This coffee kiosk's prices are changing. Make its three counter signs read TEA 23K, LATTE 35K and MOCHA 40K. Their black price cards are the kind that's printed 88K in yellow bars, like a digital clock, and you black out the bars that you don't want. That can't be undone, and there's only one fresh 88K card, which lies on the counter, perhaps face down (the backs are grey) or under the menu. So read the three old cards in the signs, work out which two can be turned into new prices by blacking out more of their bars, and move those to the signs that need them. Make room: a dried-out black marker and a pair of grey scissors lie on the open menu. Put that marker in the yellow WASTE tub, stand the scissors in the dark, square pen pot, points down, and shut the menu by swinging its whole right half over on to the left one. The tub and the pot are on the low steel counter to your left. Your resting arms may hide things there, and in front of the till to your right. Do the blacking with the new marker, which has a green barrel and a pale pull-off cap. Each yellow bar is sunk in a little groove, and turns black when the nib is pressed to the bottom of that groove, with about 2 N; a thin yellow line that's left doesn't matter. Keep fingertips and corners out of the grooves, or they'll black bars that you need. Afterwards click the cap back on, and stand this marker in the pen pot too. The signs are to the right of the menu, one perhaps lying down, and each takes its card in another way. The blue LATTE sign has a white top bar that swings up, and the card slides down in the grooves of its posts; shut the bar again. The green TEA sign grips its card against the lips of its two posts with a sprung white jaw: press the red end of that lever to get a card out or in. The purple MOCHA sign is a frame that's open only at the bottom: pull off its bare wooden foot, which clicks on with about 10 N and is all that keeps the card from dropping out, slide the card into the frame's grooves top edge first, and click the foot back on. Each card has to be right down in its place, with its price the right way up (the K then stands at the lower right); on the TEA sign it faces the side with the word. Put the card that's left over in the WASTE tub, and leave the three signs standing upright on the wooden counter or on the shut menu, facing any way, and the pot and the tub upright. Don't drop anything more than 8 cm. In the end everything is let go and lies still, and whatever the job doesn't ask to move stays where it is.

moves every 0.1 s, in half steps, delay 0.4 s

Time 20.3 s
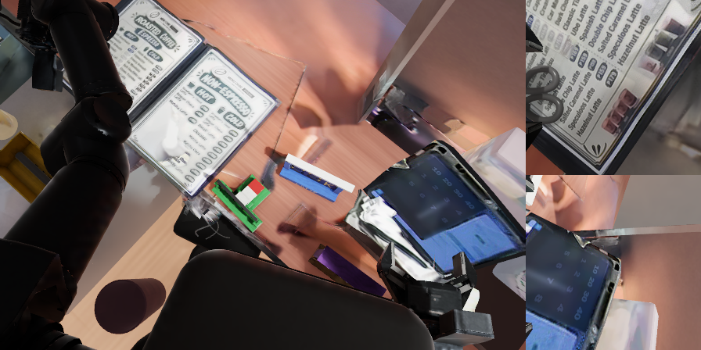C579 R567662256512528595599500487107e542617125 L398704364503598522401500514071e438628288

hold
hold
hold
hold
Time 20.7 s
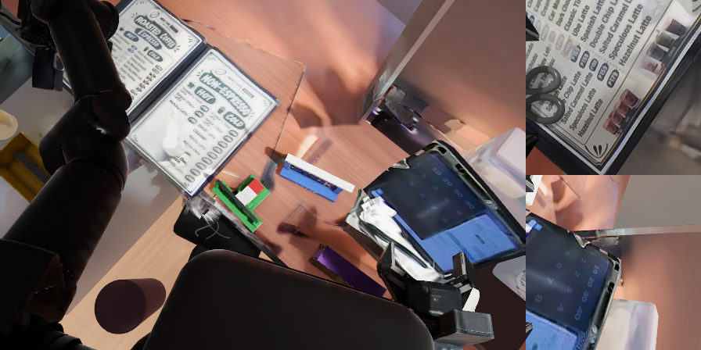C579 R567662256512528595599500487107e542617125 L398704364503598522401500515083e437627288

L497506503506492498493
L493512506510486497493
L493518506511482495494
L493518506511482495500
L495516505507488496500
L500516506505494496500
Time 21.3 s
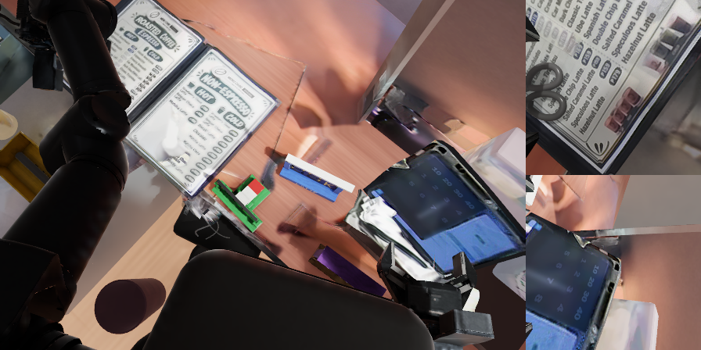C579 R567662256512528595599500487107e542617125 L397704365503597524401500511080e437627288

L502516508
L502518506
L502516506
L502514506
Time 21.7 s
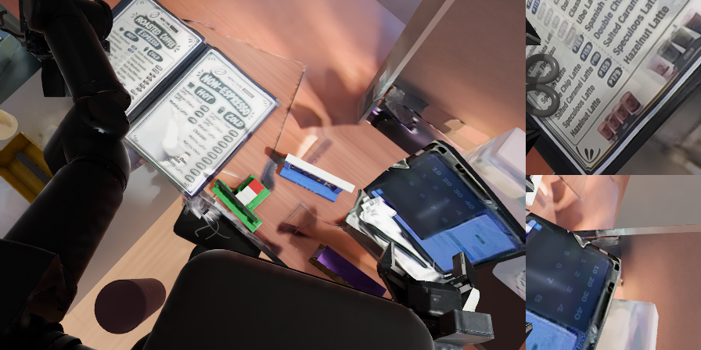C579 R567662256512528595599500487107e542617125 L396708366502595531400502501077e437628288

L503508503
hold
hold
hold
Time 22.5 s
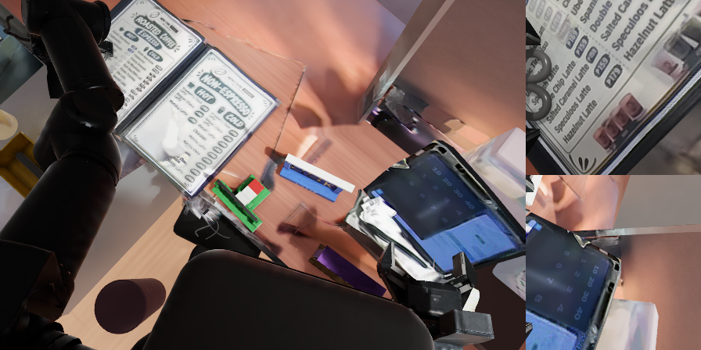C579 R567662256512528595599500487107e542617125 L396712367503595531400503501077e434626289

hold
hold
hold
L499502498500500500485
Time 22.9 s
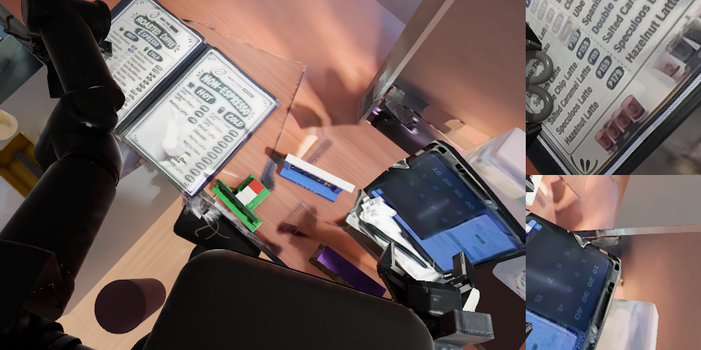C579 R567662256512528595599500487107e542617125 L396711368503595532400503501067e434626289

L499502498500500500485
L499504498499500502488
L499504498498500501488
L501504498498500501488
L501504496
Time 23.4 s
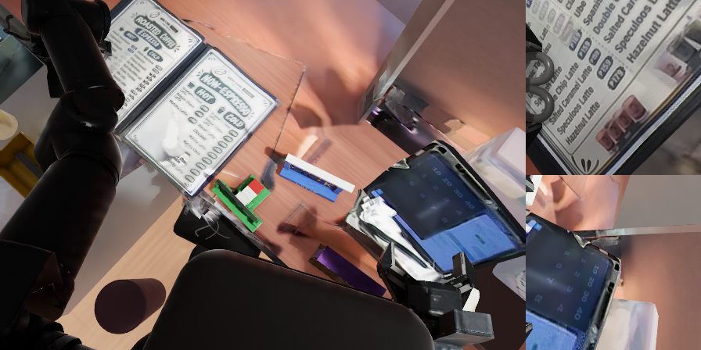C579 R567662256512528595599500487107e542617125 L396711368503595532400503501064e434626289

L501504496
L501504496
L501504496
L501504496
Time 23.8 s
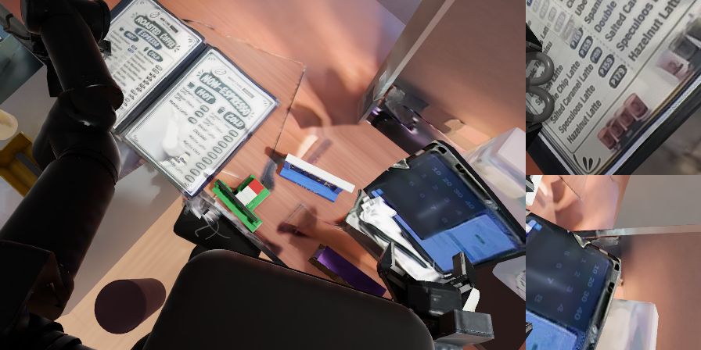C579 R567662256512528595599500487107e542617125 L396711368502595532400502501064e434626289

L501504496
L501504496
L501504496
L501504496
L501504496
L501504496
L501504496
L501504496
L504488491
L505470486
L501460489
L498456492
L499474496
L498490501
L500496500
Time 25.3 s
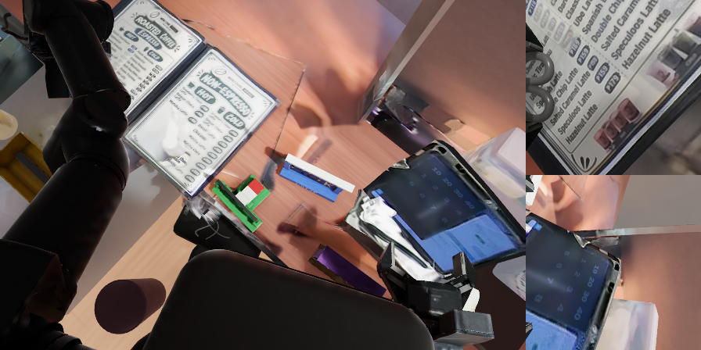C579 R567662256512528595599500487107e542617125 L397708366503595530400503501064e438628288

L501496502
L501496502
L501496502
hold
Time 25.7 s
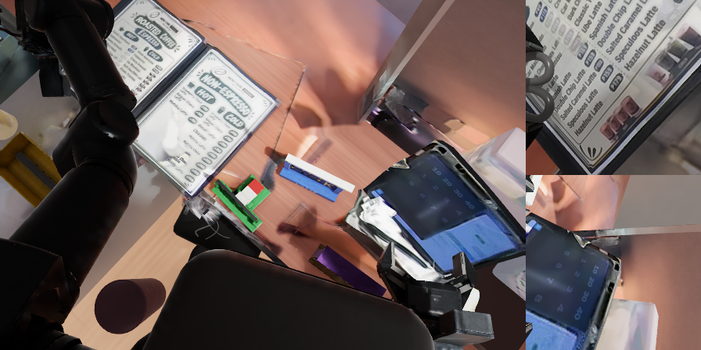C579 R567662256512528595599500487107e542617125 L396704365502595531400502500064e440630287

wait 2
L503482489
L508464477501502502490
L503466466501520520490
L498474461500538537490
L497484457498546544490e502588404
L495484458498548546490e480582398
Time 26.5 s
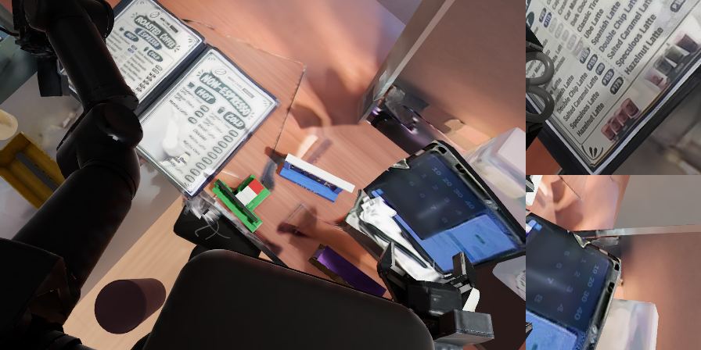C579 R567662256512528595599500487107e542617125 L397701364503595531400503501064e442632285

L490486457497550551490
L492486457499550548490
L496486455498550544490
L494486456498548546490e426538392
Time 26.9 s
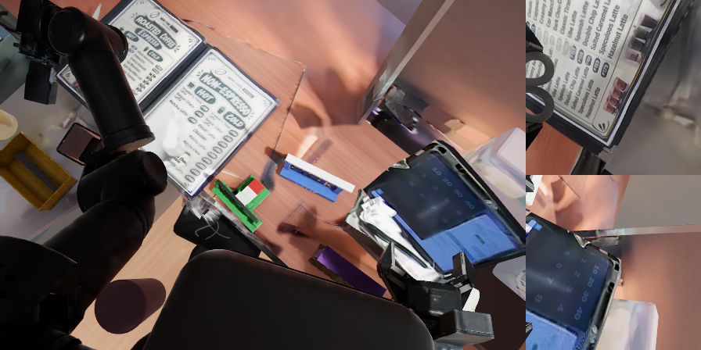C579 R567662256512528595599500487107e542617125 L397694357489594533406479526064e446644272

L492484457499548548490e408526393
L494484456497550549490
L497486457496550547490
L495484458496548547490e400484407
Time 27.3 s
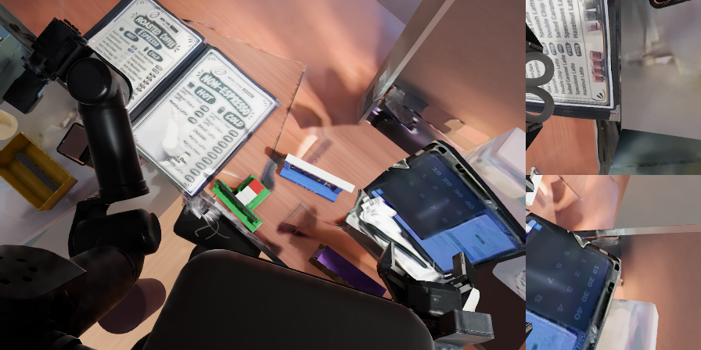C579 R567662256512528595599500487107e542617125 L396690350472587541432452555064e440655251

L495484458496548547490e391470412
L497484457496550547490
L497486457496550545490
L495484458498548544490
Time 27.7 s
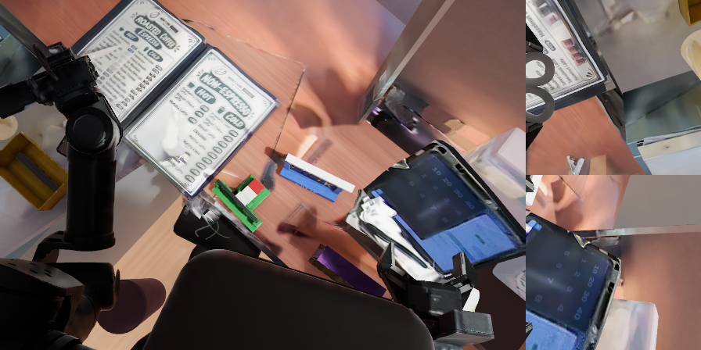C579 R567662256512528595599500487107e542617125 L395685343460575553473436572064e424657232

L492482457498548546490
L494484456496548547490
L494484456496548547490
L495482458496548547490
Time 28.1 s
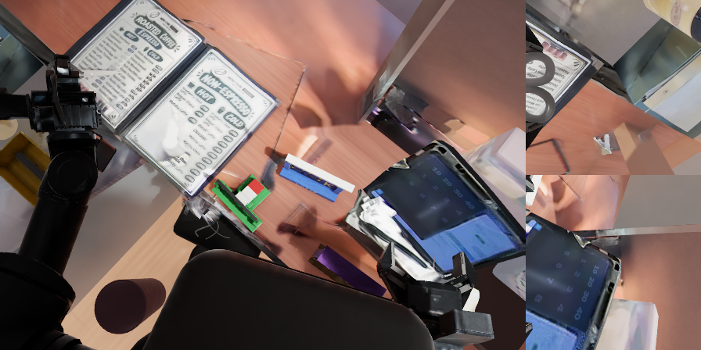C579 R567662256512528595599500487107e542617125 L395681336459562567521435573064e404650216

L493484458496548547490
L493484458496548547490e455418458
L495484458496546545490e464418460
L493482458498546544490
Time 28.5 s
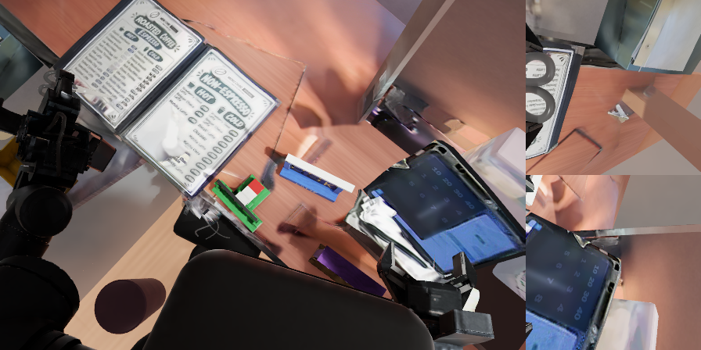C579 R567662256512528595599500487107e542617125 L395676329466549580564449558064e390635204

L494484462497544542490
L492488463497540540490
L494490472497528528490
L495496481497516518490
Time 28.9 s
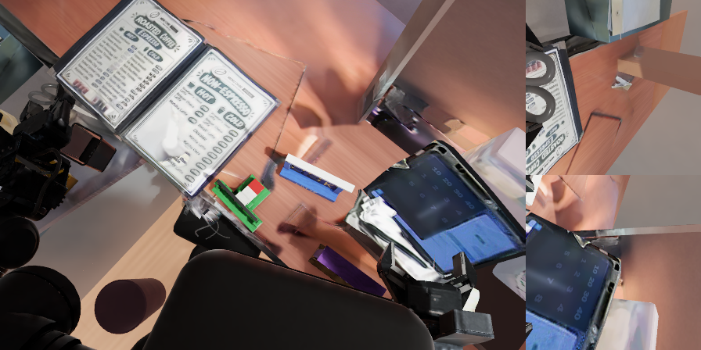C579 R567662256512528595599500487107e542617125 L395672322482541590592475530064e380619197

L500498492498508509490
hold
hold
hold
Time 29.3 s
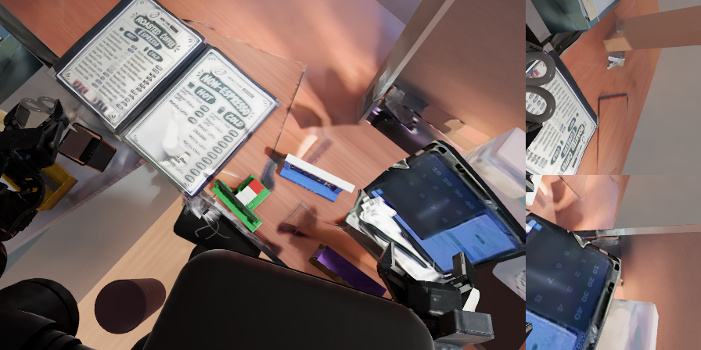C579 R567662256512528595599500487107e542617125 L394669316494539592600498507064e376606193

L501516498
L501532496
L498564492496500499490
L498584494494500500490
L500590494494500500490
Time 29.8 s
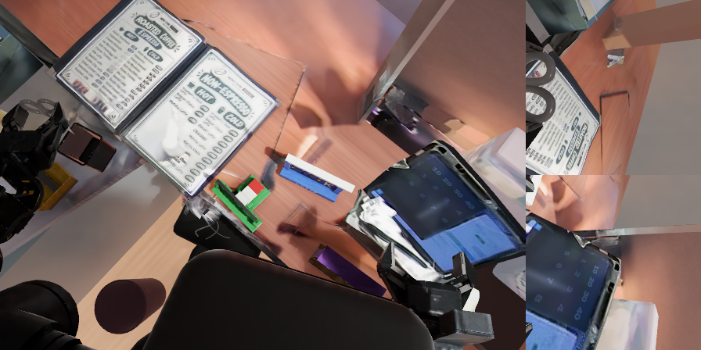C579 R567662256512528595599500487107e542617125 L394669315495539592600501505064e376605194

L501584498493500498490e519554509
L500566500493500498490e518544505
L498548501496498499490
L498540501496500499490
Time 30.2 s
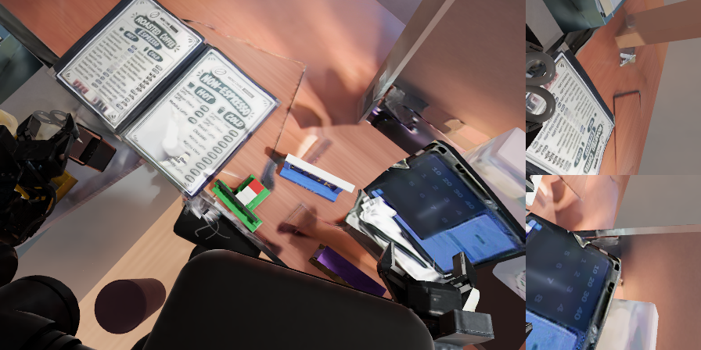C579 R567662256512528595599500487107e542617125 L394682314496541591600501504064e377611195

L499538498494500500490
L498522501496498501515
L500508500498500501515
L498502501500500500512
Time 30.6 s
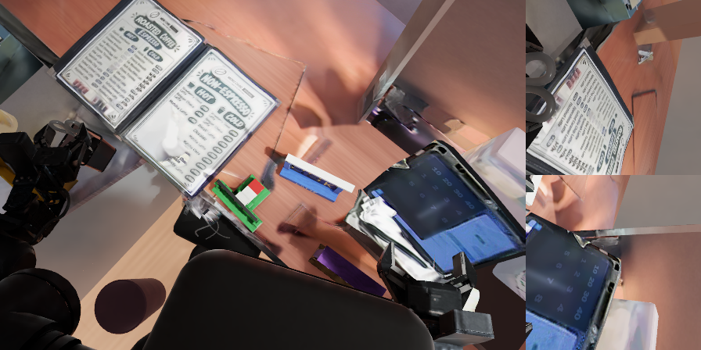C579 R567662256512528595599500487107e542617125 L395694313497545589600501504064e379618197

L498504499
L498504499
hold
hold
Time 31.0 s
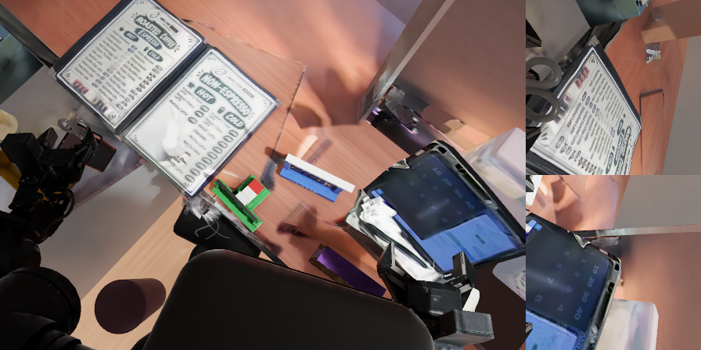C579 R567662256512528595599500487107e542617125 L395697313497547588600501504075e380620198

hold
hold
hold
hold
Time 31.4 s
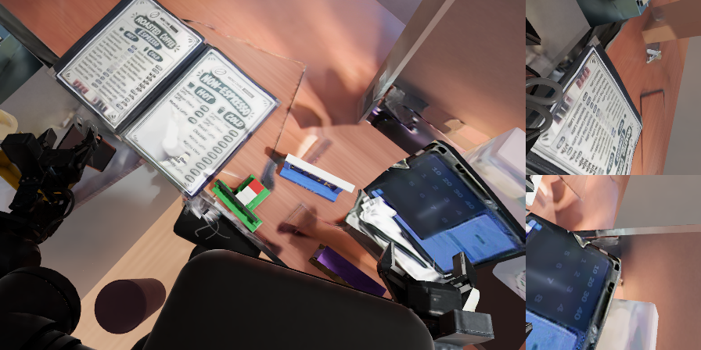C579 R567662256512528595599500487107e542617125 L395698313496547588600501504077e380620198

L500484485
L501468473
L512462453505506511460
L523462442510512522460
L541496447516520535465
L551524461521524546483
L555540468522524548493
L557538474522526548500e531548498
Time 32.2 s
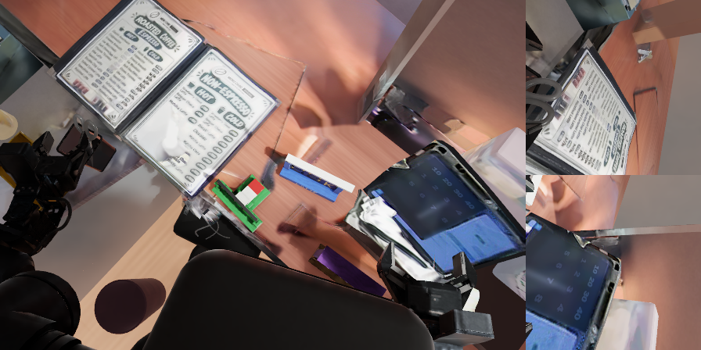C579 R567662256512528595599500487107e542617125 L396691307496543590600507501058e380616194

L555536474522526550500e531546500
L551534475524524549500
L554534477524526547500
L554536477524526549500
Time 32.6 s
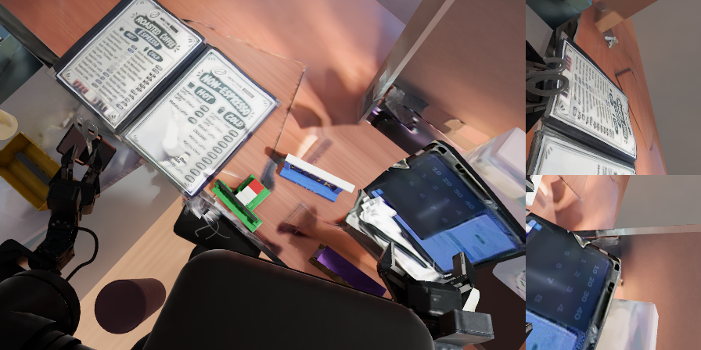C579 R567662256512528595599500487107e542617125 L406694299501528596590541487033e383619191

L553536475524526549500
L554536477522526550500
L554534477522526550500
L554532477524526549500
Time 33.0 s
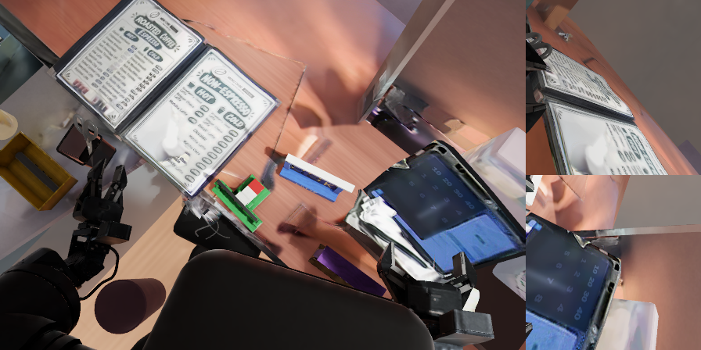C579 R567662256512528595599500487107e542617125 L418701294513512598565574482032e388627193

L550532478523524546500
L546530479520522542500
L532520487514514529500
L521512492509508518500
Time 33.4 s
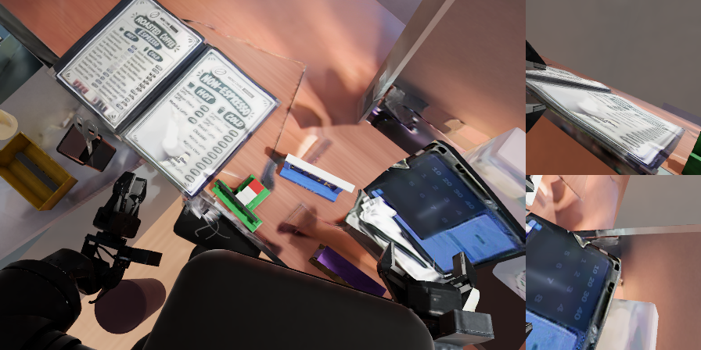C579 R567662256512528595599500487107e542617125 L429707289530503595529595488032e391633196

L510506497505504509500
hold
hold
hold
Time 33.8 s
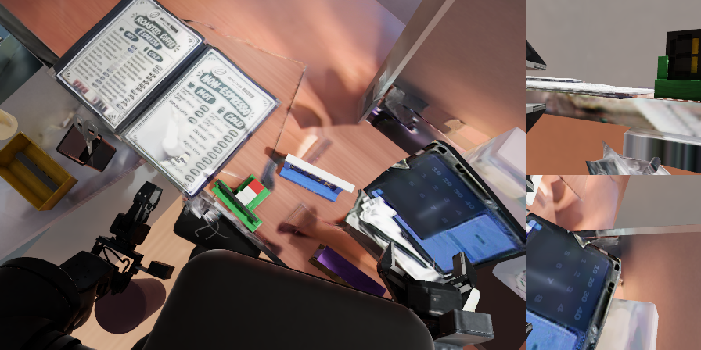C579 R567662256512528595599500487107e542617125 L437712285543500591502600498032e394637198

L504498515
L512498528
L521498544
L525498551
L521496546
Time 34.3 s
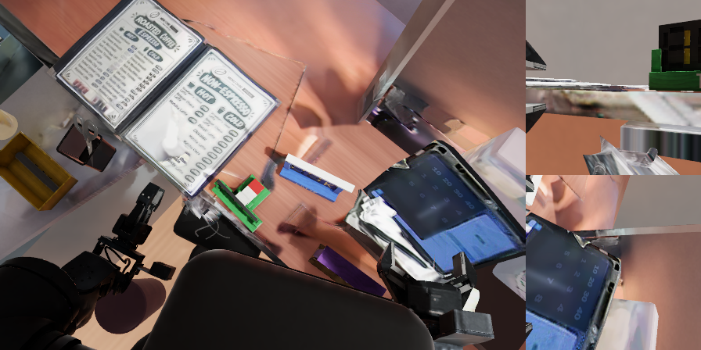C579 R567662256512528595599500487107e542617125 L438713285544501590500600499032e395638198

L515498533
L507500517502500499467
L502500506500500500467
L500500500500500500479
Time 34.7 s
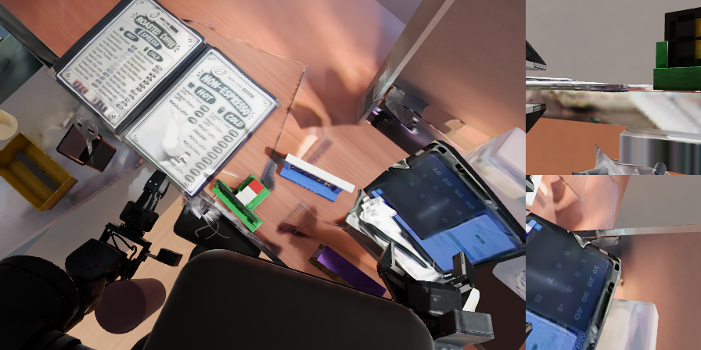C579 R567662256512528595599500487107e542617125 L442713293544501590499600500032e396640201

hold
hold
hold
hold
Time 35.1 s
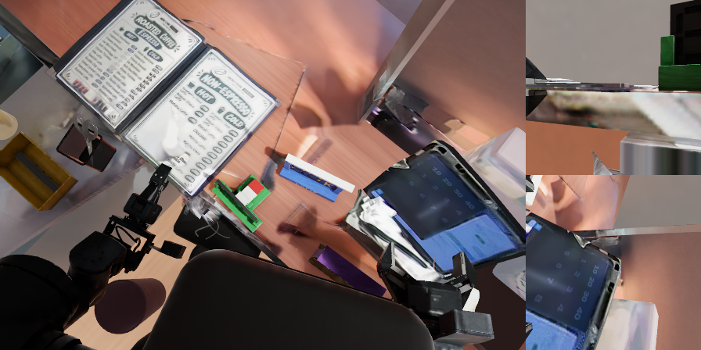C579 R567662256512528595599500487107e542617125 L443713296543500590499600500005e397642203

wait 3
L500488500493500491496
L500474500485500483496
L497452503473500470496
L493434504464500460495
L486428508461500457495
L480428512461502457495
L472432518461502457495
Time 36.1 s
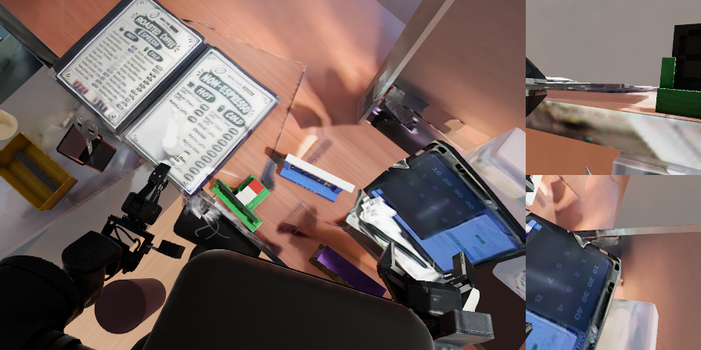C579 R567662256512528595599500487107e542617125 L443709296543503590509599492005e394638202

L469436521461502457495
L464442527461502457495
L459448530461502457495
L455456533462502459495
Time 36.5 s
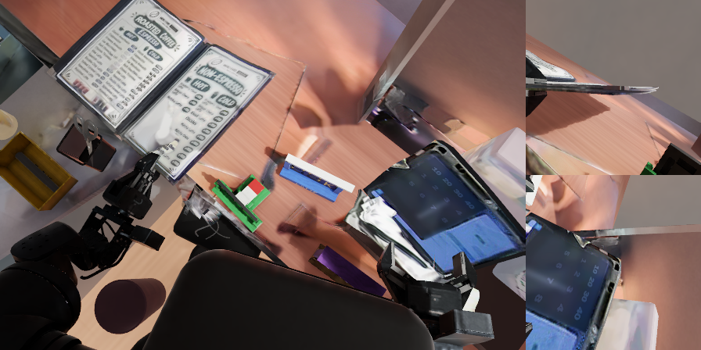C579 R567662256512528595599500487107e542617125 L441695299546514588541585466005e383627201

L452460536462502459495
L449468539461502457495
L445476542463502456495
L446484544464502458495
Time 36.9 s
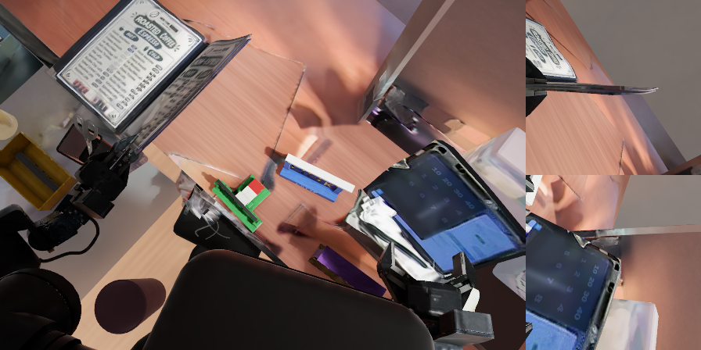C579 R567662256512528595599500487107e542617125 L433683305552522583565553445005e375615206

L444490545462500459495
L444500547461500457495e495498535
L443506549461502457495e500510537
L443516549461502457495
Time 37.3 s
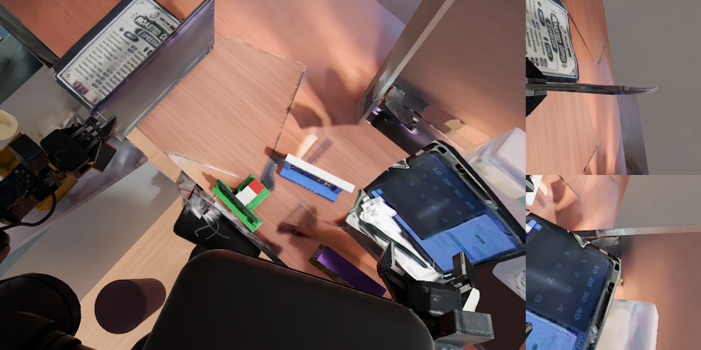C579 R567662256512528595599500487107e542617125 L423676314561525575576512435005e370608214

L445522550463502456495
L453528546466500460496
L456530543467500462496
L469522531476500473496
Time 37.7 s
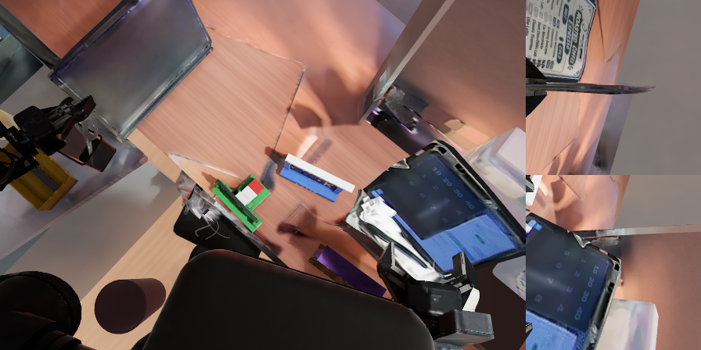C579 R567662256512528595599500487107e542617125 L412677323569525568572467438005e369608222

L482514524485500483496
L492504515493500491521
L496498509499500498521
L499498502502500499518
